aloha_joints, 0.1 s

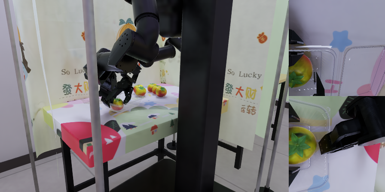R joints -29 -11 82 -86 -6 39 31, 250 161 42, -9 58 -81, 99 15 -1, 79. L joints 36 22 9 -118 61 58 16, 245 227 47, 39 -32 -86, 14 -90 40, 12. Camera -656 837 404, 69 -67 -28, -69 -72 0
[0.630, 0.384, 0.152, -2.057, 1.072, 1.013, 0.278, 0.11, -0.501, -0.197, 1.434, -1.506, -0.109, 0.680, 0.536, 0.74]

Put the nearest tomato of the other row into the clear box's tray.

[0.630, 0.384, 0.152, -2.057, 1.072, 1.013, 0.278, 0.05, -0.511, -0.222, 1.425, -1.576, -0.117, 0.725, 0.544, 0.75]
